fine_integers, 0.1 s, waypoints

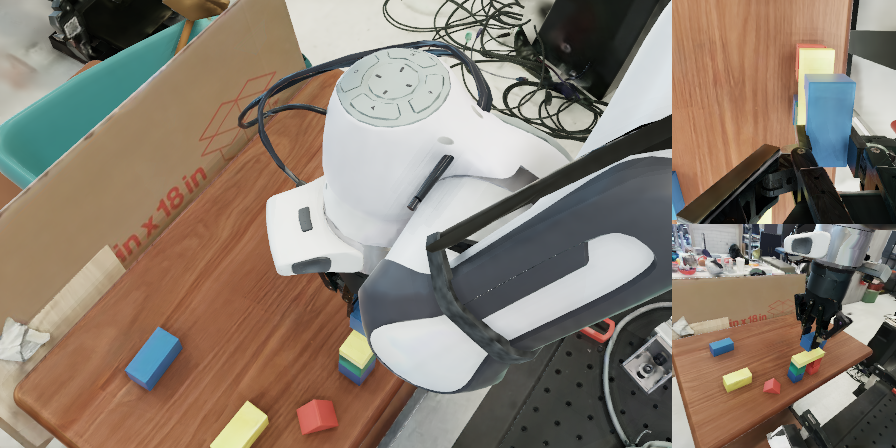R 463 61 125, 1 0 -100, -100 -6 -1, 29. Camera 291 331 836, 32 -40 -86, -78 -62 0
46265,6109,12533,-22879,21443,-33,2944

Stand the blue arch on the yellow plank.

46245,6165,9764,-22971,21340,-37,69
